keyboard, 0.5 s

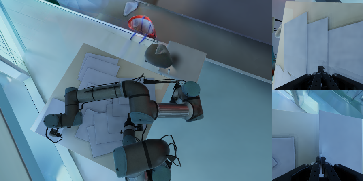R -496 1282 129, -14 99 6, -92 -15 37, 8. L -46 1333 193, -1 76 65, 1 65 -76, 0. Camera 1373, 0 96 27, 100 0 0

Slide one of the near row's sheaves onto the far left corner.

R> a7 f20 w2 j1 x8 L> x1
